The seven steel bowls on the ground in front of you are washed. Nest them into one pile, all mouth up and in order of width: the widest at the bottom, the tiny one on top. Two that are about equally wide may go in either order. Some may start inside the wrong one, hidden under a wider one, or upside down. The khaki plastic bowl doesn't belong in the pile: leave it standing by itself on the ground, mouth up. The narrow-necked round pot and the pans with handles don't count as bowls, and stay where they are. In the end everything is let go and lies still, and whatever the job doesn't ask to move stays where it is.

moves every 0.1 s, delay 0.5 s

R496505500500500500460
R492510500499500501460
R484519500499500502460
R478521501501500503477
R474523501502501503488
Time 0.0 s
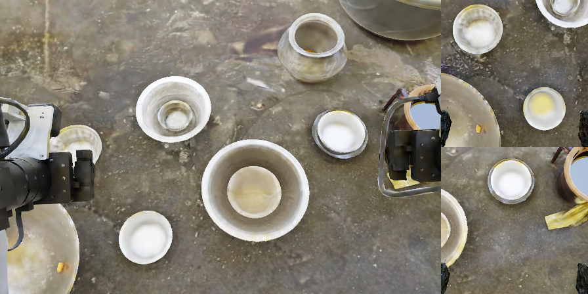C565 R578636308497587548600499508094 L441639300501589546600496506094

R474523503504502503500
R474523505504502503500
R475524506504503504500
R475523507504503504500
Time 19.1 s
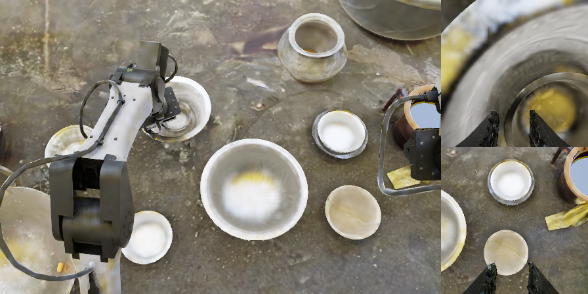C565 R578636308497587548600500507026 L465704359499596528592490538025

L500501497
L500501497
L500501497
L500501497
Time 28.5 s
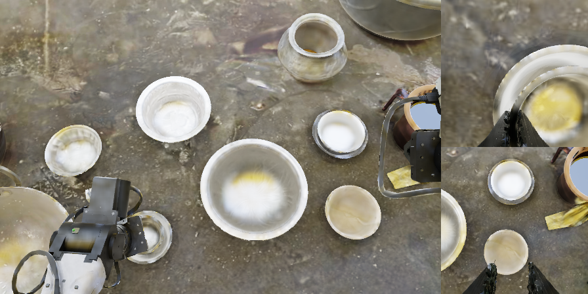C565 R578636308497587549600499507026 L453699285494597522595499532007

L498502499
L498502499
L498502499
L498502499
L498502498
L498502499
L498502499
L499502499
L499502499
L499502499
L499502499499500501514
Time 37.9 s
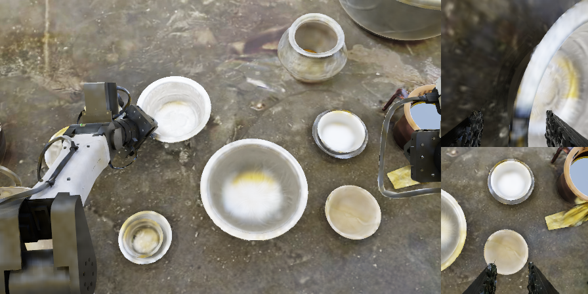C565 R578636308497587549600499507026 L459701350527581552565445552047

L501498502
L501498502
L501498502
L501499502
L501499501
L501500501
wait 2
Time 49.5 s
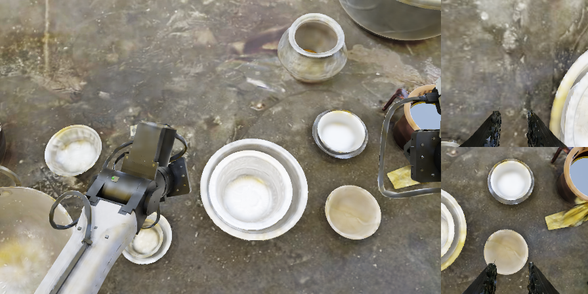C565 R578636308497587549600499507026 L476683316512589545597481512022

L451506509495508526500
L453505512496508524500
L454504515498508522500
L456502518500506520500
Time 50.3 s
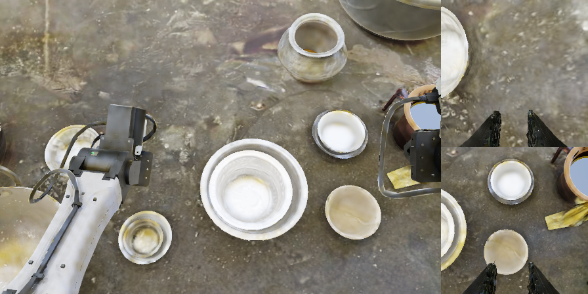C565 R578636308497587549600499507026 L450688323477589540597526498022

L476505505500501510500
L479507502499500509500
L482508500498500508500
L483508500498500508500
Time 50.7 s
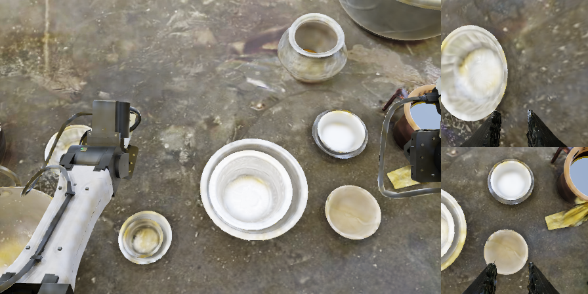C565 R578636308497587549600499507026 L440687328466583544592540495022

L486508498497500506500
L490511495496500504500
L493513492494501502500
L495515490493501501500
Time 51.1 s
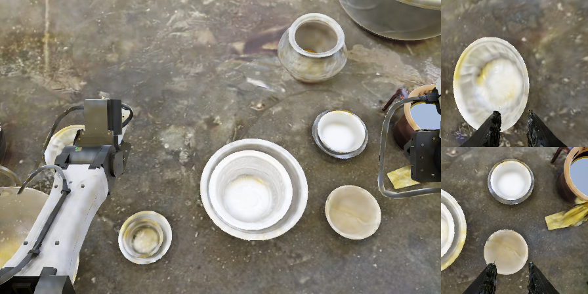C565 R578636308497587549600499507026 L435687331462580547589546495022

L495514490494501501500
L496513490494501501500
L497512491495501501500
L497511492495500500500
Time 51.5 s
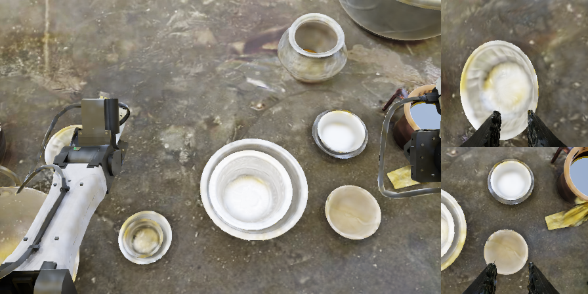C565 R578636308497587549600499507026 L433687333460578547587548494022

L497511492495500500500
L497510492495500500500
L497510492496500500500
L497510492496500500500
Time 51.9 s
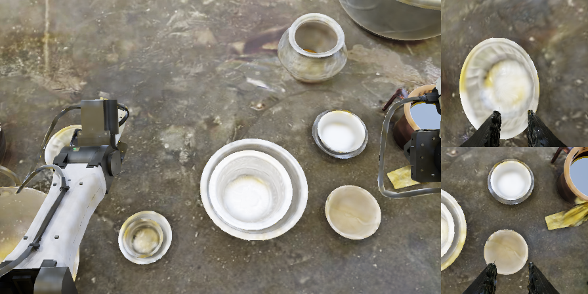C565 R578636308497587549600499507026 L433688332460579546587549493022

L497510492495500500500
L497510492495500500500
L497510492496500500500
L497510492496500500500
L497510492496500500500
L497517495494500500518
L497524498492500500518
L498529502490500500509
L499526505492501500500
L498517508495501500500
L498506509
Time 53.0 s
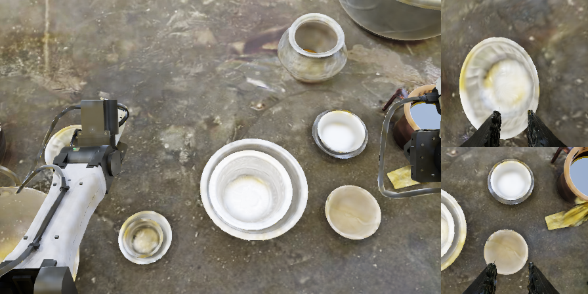C565 R578636308497587549600499507026 L433688332459579546587549492026

L498503510499500500500
L498503509499500500500
L498505508
L498507506497500500500
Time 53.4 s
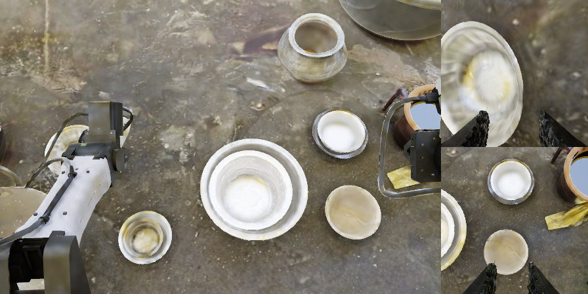C565 R578636308497587549600499507026 L432698331460583538587548487039

L498505506
L498504507
L498504505498500500500
L498503504
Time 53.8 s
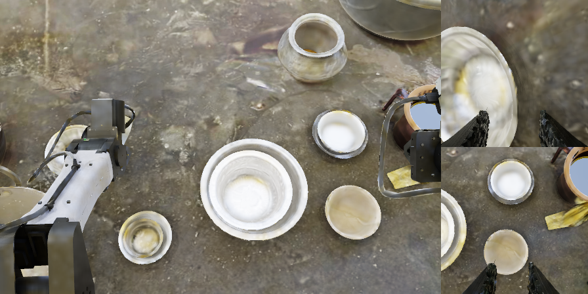C565 R578636308497587549600499507026 L432701333460584536587548486039

L498501503
L499500502
L499499502
L498499502
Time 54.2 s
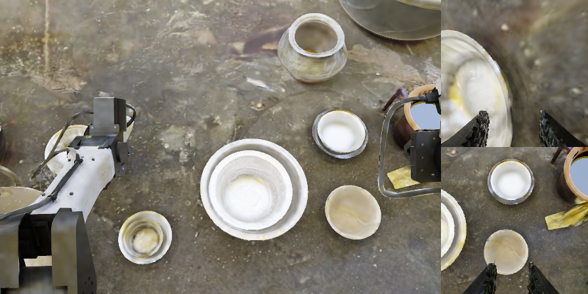C565 R578636308497587549600499507026 L432703334460585535587547485039

L498499502
L499499502
L499499502
L498499502
L499499502
L499499502
L498499502
L498499502
L499499502499500500460
L498499502499500500460
L499499502499500500485
L499499502
L499499501
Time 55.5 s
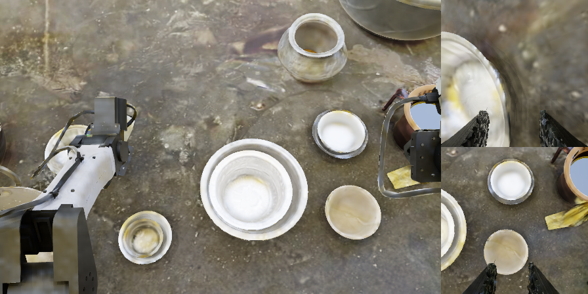C565 R578636308497587549600499507026 L432704335460585534587547485039

L498499502
L499493502
L499487502
L499475501
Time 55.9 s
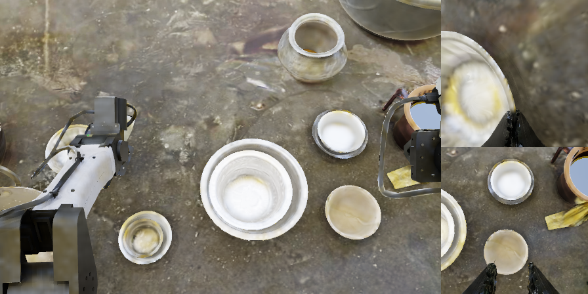C565 R578636308497587549600499507026 L432704335460585534587547485004

L500465498498501500496
L508459492498503499496
L516454488498505498496
L528456483499508497496
L537461482500510497496
L544469479499511496496
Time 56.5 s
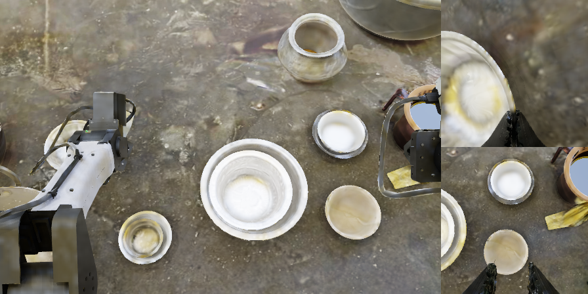C565 R578636308497587549600499507026 L432701337460585535587547485004

L544474478498511496496
L543478475498510495496
L542479474498509495496
L541479473498509495496
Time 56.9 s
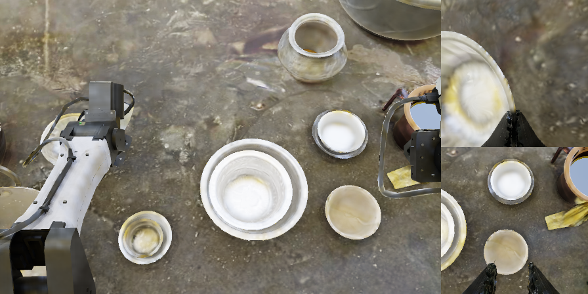C565 R578636308497587549600499507026 L435691335462585537587546483004

L541480472498508495496
L540481472498508495496
L540480473498508495496
L539478474499508495496
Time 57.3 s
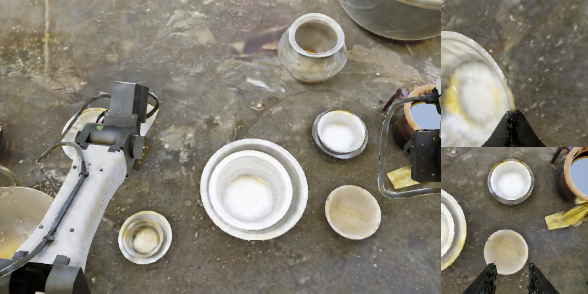C565 R578636308497587549600499507026 L449684333470586542585544472004

L539476475499508495496
L539474477500508495496
L540473478501508495496
L540475477501508495496
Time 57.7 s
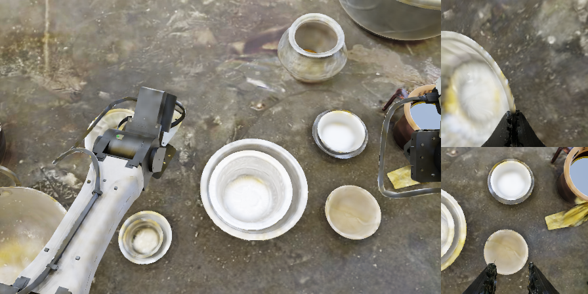C565 R578636308497587549600499507026 L463679328478586545584541463004

L539477476501507494496
L539479477501507494496
L539480477501507494496
L540483478501507494496
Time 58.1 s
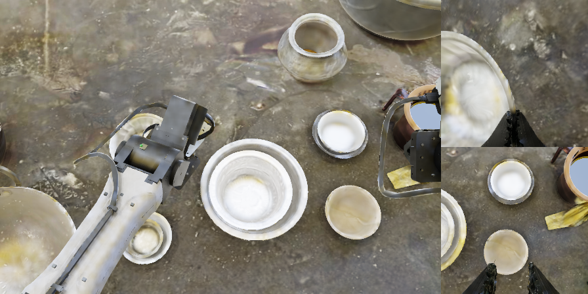C565 R578636308497587549600499507026 L476676323486588546580537454004

L540486478501507494496
L539491479501506495496
L539494480500506495496
L539498482501506495496
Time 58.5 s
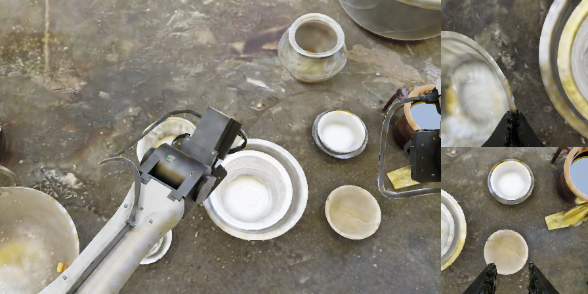C565 R578636308497587549600499507026 L490673318494588548577535446004

L540502485501505495496
L540506489502505495496
L538507493502504495496
L527503497502502495496
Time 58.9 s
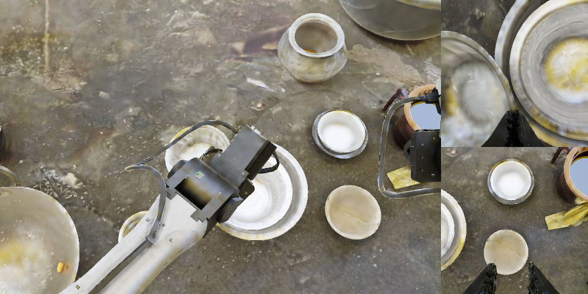C565 R578636308497587549600499507026 L503672312502587549572532439004

L523503499503501495496
L521502499503501495496
L521503498502501496496
L518505497501501497496
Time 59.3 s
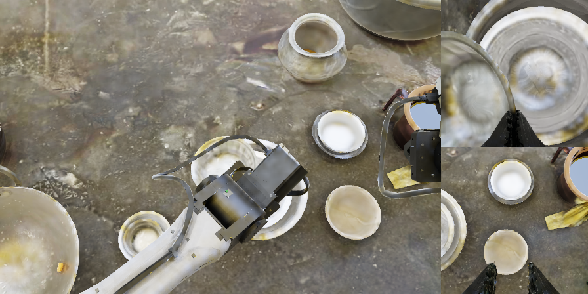C565 R578636308497587549600499507026 L515674306509587548568530433004

L515506497
L514504497502501498496
L511502497
L507504496501501500496
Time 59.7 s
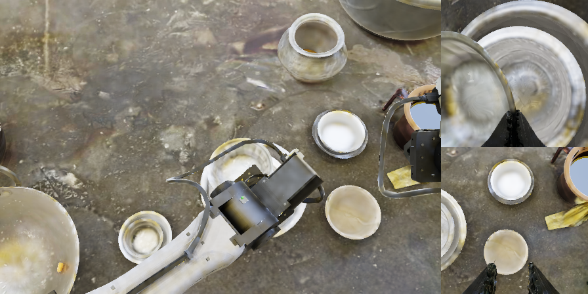C565 R578636308497587549600499507026 L521675306514586550568528432004

L502506495499500502496
L499508493498500503496
L499508494498500503496
L499506494
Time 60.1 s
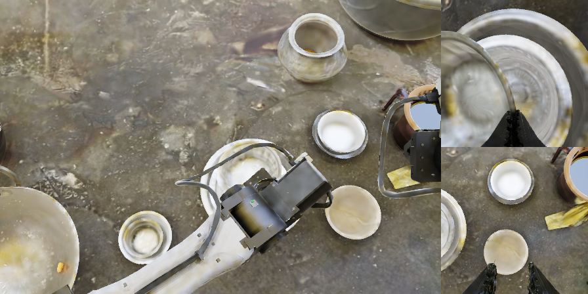C565 R578636308497587549600499507026 L525676305516585550567528431004

L499506494
L498506494
L498505494
L498505494
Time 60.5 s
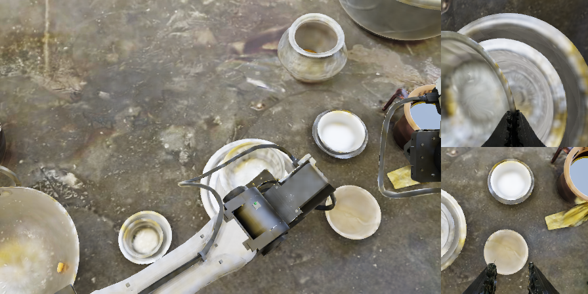C565 R578636308497587549600499507026 L526677305517585550567527431004

L498505494
L498505494
L498505494
L498505495
L497505496
L495505498
L495504498
L495503498
L495503498
L496503498
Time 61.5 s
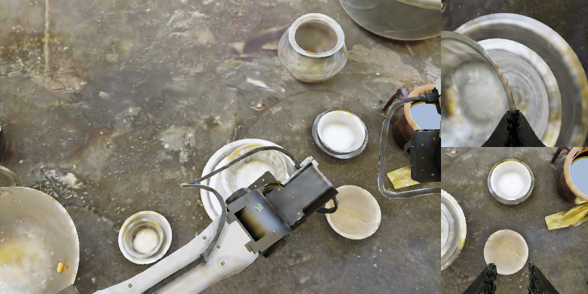C565 R578636308497587549600499507026 L527677304517585549567527430004

L495503498
L495503498
L496503498
L496503498
L496503498
L495503498
L496503498
L496503499
L496502499
L496502499
L496502499
L497502499
L497501499
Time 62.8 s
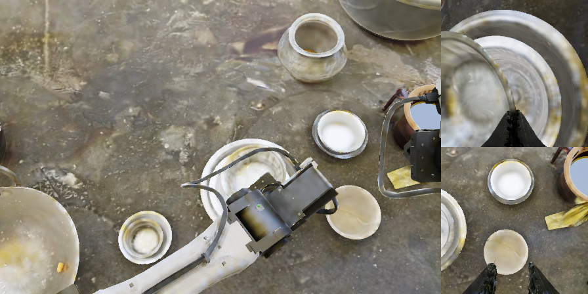C565 R578636308497587549600499507026 L527678303516586549566527430004

L497501500
L497501500
L498501500
L498501500
L498501500
L498501500
L498501500
L498501500
L498501500
L498501500
L498500500
L498510500499499503496
L499519500497499505496
L499528500496500507496
L499528500495500507496
L499523500496500506496
L500517501498500504496
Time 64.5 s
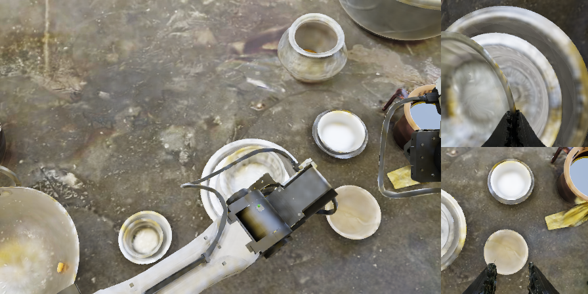C565 R578636308497587549600499507026 L526678303515586548566527430004

L500512501498500503496
L500510502
L501509502499500502496
L501508502499500502496
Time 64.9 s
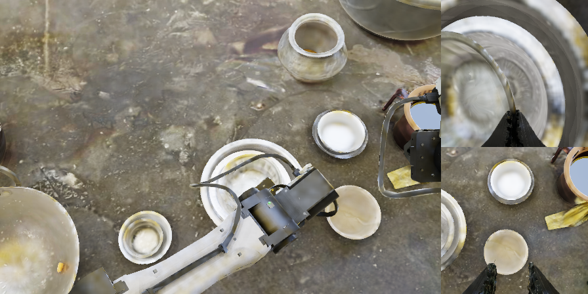C565 R578636308497587549600499507026 L526687303509590544564529429004

L501506502
L502505503
L502505503500500501496
L501505503
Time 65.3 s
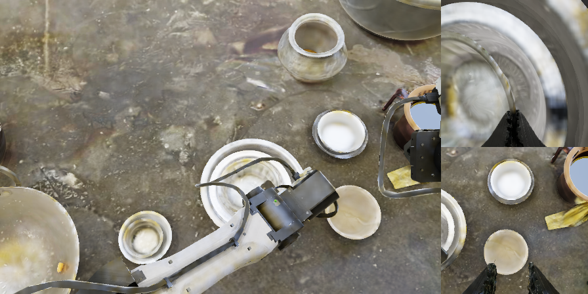C565 R578636308497587549600499507026 L526692302505591541563529428004

L501503503
L501500504
L502499504
L502499504
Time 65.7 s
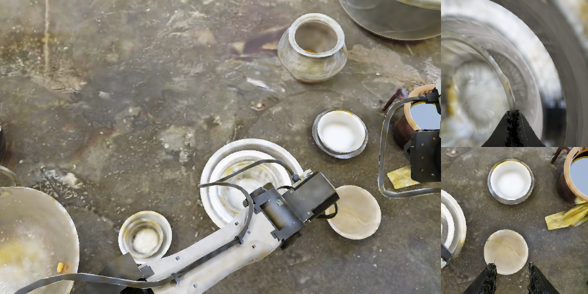C565 R578636308497587549600499507026 L526694302503592540562529427004

L502498504
L501499504
L502498504
L502499504
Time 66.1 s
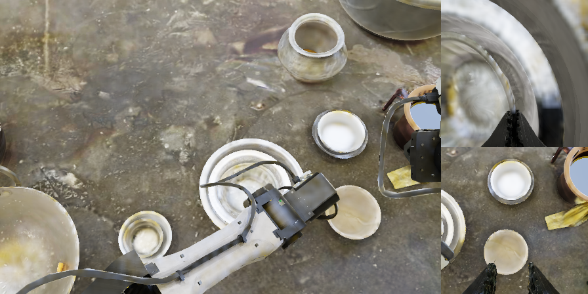C565 R578636308497587549600499507026 L526696302502592539562529427004

L501499504
L502498504
L502499504
L502499504
L501499504
R498505503500499499523 L501498504501500500514
R497510506499498498523 L502499504501500500509
R494521512499496496512 L502499504501500500506
R491529517500494494500 L502499504
R491534522501493492500 L502498504
R492532524503493490500 L502498504
R493530527505493489500 L502492501502500498500
R493530528505493489500 L502487499503501497500
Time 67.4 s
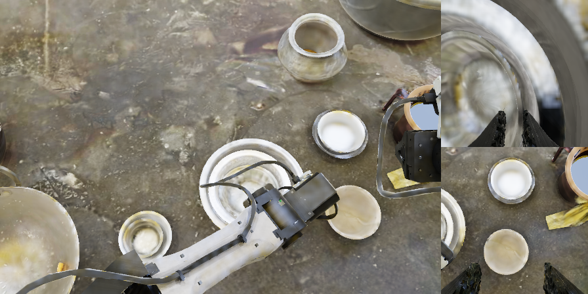C565 R577637308497588548600499508048 L526696302502592539562530427014

R493531529505493489500 L500475494504501494500
R493532530504493489500 L498463490506502491500
R493535531503492489500 L491453488507500488500
R493536531503492489500 L485448489507498487500
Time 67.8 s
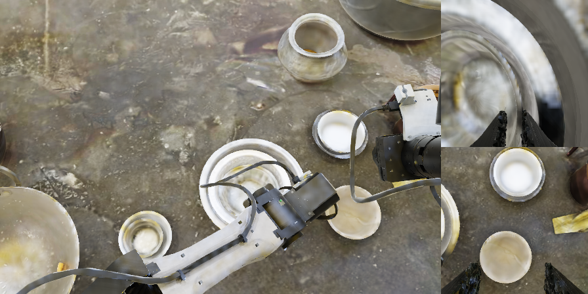C565 R573650313498590543599494516049 L526696302502592539562530427013

R493536530503492489500 L475455493505494489500
R492536529504492489500 L466464495502490491500
R491535529504492490500 L459472497499488494500
R491535528503492490500 L454475499498486494500
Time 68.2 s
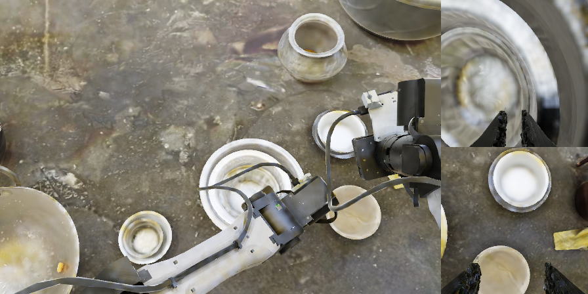C565 R570661319503590544596485524049 L525692300504591541562530427013

R492531529504493490500 L454475498497487494500
R492529528505493491500 L455476495497487493500
R493525526505494492500 L457476494497488492500
R493522524505495492500 L458477492496488492500
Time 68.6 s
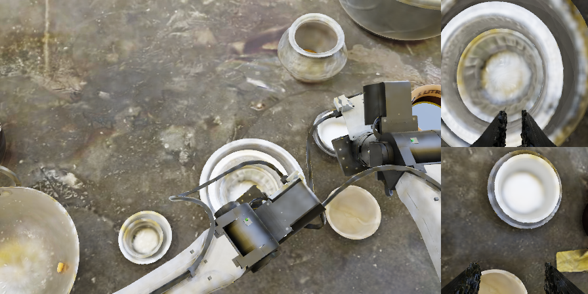C565 R567673326507590544592477532049 L519679298512587547568528432013

R494518520505496493500 L459478492496489492500
R495516516504496494500 L460478491496489492500
R498515508501497495500 L461476492497489491500
R500515501498498495500 L462473492497489491500
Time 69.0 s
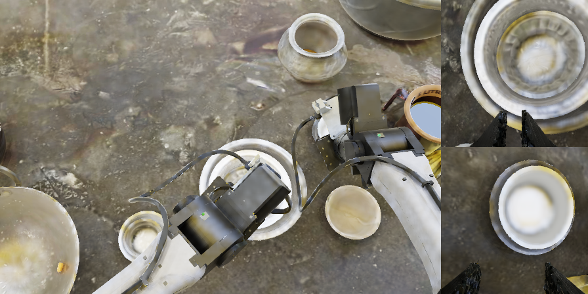C565 R564683333510588546588470538049 L505672300508587550579525444013

R500513498497498496500 L464470493498489490500
R499512497497499496500 L465468494499490490500
R499510497498499497500 L466468494500491490500
R499509497498499497500 L466469493500492490500
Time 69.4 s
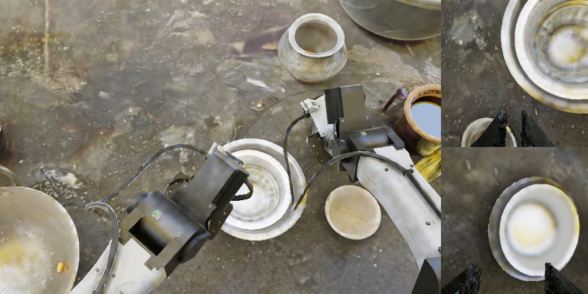C565 R562688338512586549584465540049 L491667300504587549587521455013

R500509498498499497500 L467469492500493490500
R500509498498499497500 L468469492501493490500
R500509498498499497500 L470469492501494491500
R500509498498499497500 L472469492501495491500
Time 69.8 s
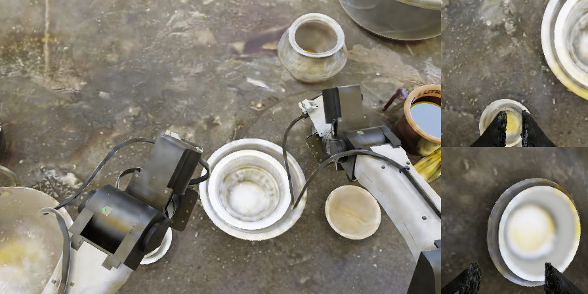C565 R562689339513586549584464541049 L477661301500588547594516470013

R500509498498499498500 L475471492502496491500
R499507498 L478475493501496492500
R499506498 L482479494500498492500
R499506498 L484481496500498493500
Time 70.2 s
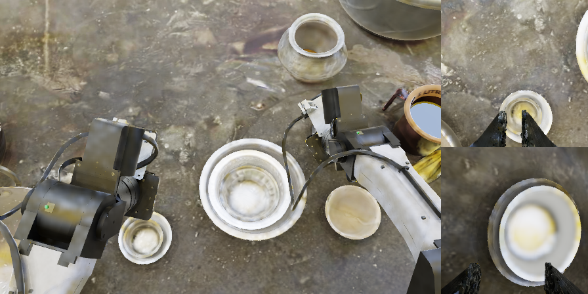C565 R562689339513586549583464542049 L463655301498589545598510485013

R499505498 L493486497500501494500
R499505498 L495487496501501494500
R499505499 L496487497501501494500
R499505499 L495486498502500494500
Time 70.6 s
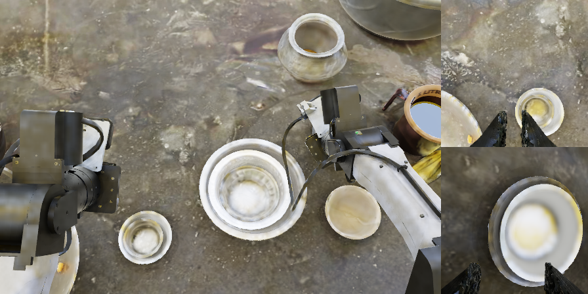C565 R562690339514587548583463542049 L452647301496589546600506497013

R499505499 L497486499502501494500
R499505499 L499488498502502495500
R499505499 L498488498503501495500
R500505499 L501489498503502495500
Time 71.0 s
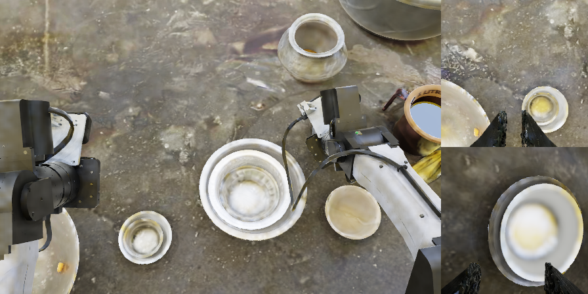C565 R562690338514587548583463542049 L446645300496590544600503502013

R500504499 L501489498503502495500
L500488499503502495500
L501489499503502496500
L502489500504502496500
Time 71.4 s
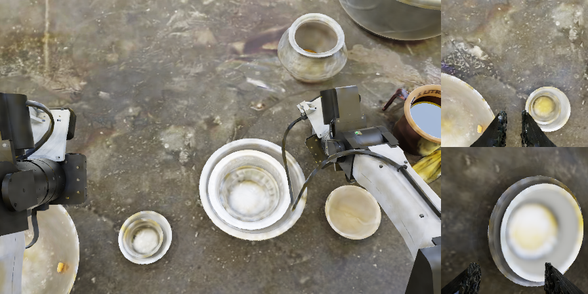C565 R562690338514587548583463543049 L443643300496590543600501505013

L503489499504502496500
L503490500504502496500
L504490500504503496500
L505491500503503496500
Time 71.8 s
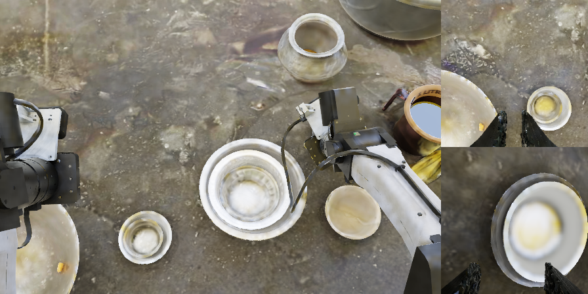C565 R562691338514587547582463543049 L441642300496590543600500507013

L505491500503503496500
L505491500504503496500
L505491499504503496500
L506491499504503496500
